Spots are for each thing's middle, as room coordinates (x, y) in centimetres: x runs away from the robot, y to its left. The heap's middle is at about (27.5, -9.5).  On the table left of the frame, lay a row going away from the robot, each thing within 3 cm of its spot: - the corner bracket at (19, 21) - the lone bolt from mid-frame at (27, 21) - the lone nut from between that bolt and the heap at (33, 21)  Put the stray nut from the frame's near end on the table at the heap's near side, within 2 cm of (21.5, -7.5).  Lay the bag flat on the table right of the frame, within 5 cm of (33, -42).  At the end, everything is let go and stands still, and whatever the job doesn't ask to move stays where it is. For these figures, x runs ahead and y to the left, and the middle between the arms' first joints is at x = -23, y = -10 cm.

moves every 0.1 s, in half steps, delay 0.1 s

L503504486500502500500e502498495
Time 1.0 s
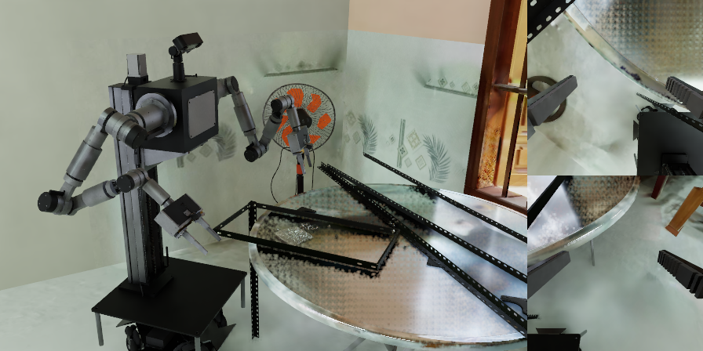C520 R462685602573563472467497406092e340663630 L549685783528595489465500406092e496669810

R501494497 L506514447499508504500e505496479
R501494497 L510526397498514507500e510492458
L508534357498520507500e513488442
L501540336500522506500e514482433
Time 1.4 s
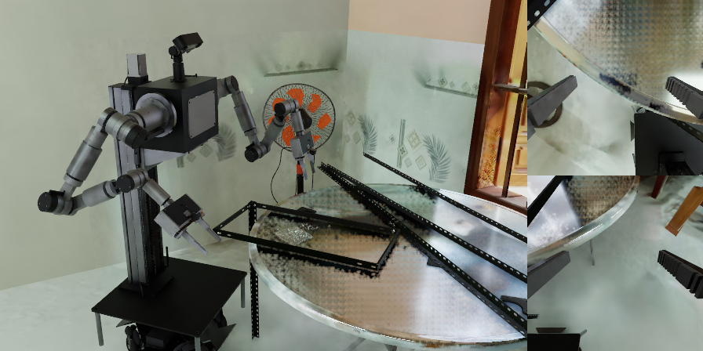C520 R462685602573563472467497406092e340663630 L551689767524596487458498409092e498667804

L492540329501524504500e515478429
L483536336503524501500e513474429
L479530359504520499500e509474437
L479522395503516497500e506478451
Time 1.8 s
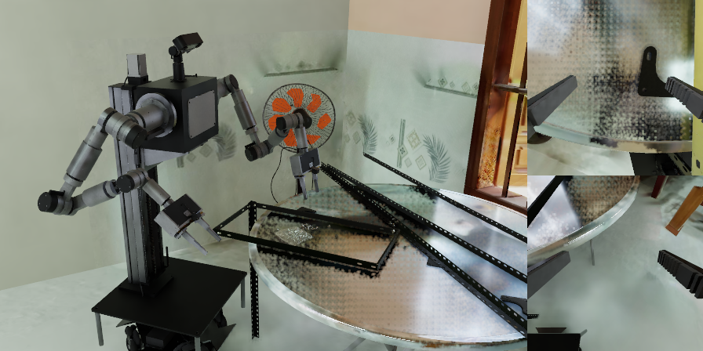C520 R462685602573563473467497406092e340663630 L549697732519597485444498417092e501663790

L485514440503510497500e502488471
L493506479e501496491
L497502497
hold
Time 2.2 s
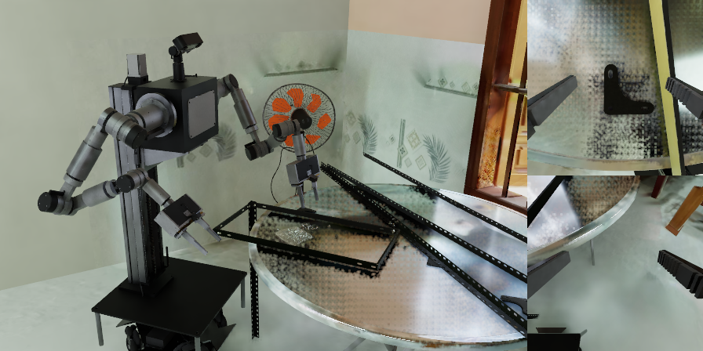C520 R462685602573563473467497406092e340663630 L547699721520597485439500421092e502660784

L497502503
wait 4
L503514508e497508510
L507540519498498501500e490518525
L506546521e489520529
L502524512e495510515
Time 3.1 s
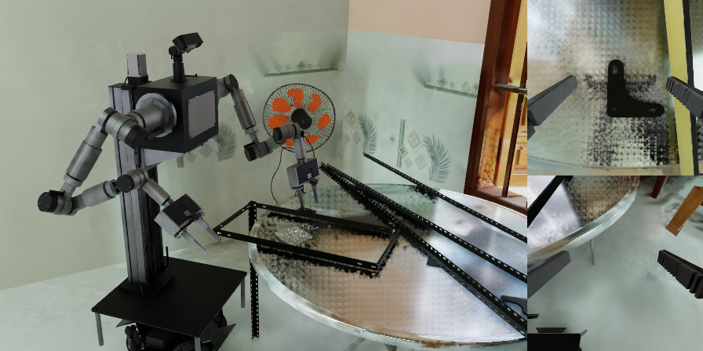C520 R462685602573563473467497406092e340663630 L547705723520597485440500420092e501662787

L501506502
L500500500
hold
hold
L500502500502500499460
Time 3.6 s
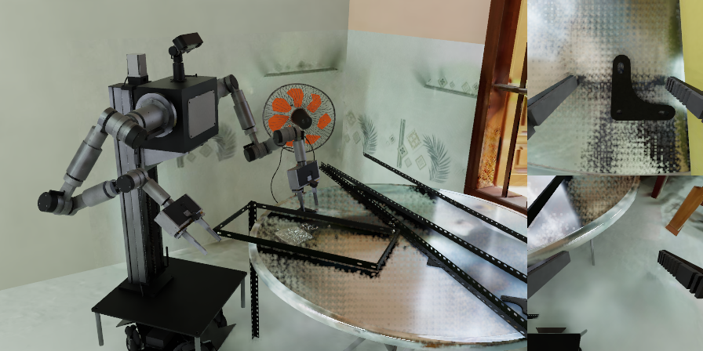C520 R462685602573563473467497406092e340663630 L547707724520597485440500420092e501663789

L501504497502500499460
L501502496500502500460
L499504498500500500473
L500504500500500500486
